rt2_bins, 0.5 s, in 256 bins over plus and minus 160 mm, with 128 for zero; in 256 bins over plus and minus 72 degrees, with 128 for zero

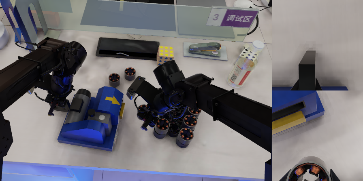R 372 -67 74, 24 41 -88, 84 -53 -2, 43. L 420 211 59, 6 30 -95, 98 -19 0, 14. Camera 3 -2 715, 58 -5 -82, -3 -100 4

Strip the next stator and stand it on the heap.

0 133 102 128 127 127 67 174 128 128 128 128 128 128 255
